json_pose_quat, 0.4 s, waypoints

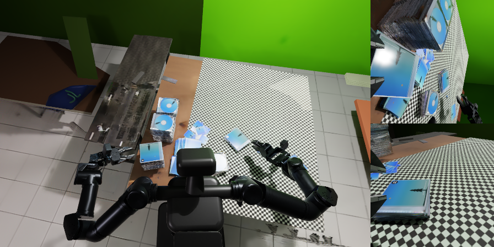R 359 -420 130, 69 48 -54, -44 -31 -84, 32. L 285 358 219, 37 -83 -41, -91 -41 0, 39. Camera -170 34 1365, 49 0 -87, -2 -100 -1
{"right": {"position": [0.359, -0.420, 0.130], "rotation": [0.425, -0.779, 0.406, -0.221], "gripper": 0.032}, "left": {"position": [0.285, 0.358, 0.219], "rotation": [0.295, 0.703, -0.459, 0.457], "gripper": 0.039}}

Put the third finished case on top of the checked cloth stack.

{"right": {"position": [0.357, -0.421, 0.128], "rotation": [0.424, -0.778, 0.408, -0.219]}, "left": {"position": [0.286, 0.358, 0.218], "rotation": [0.299, 0.702, -0.460, 0.454], "gripper": 0.040}}
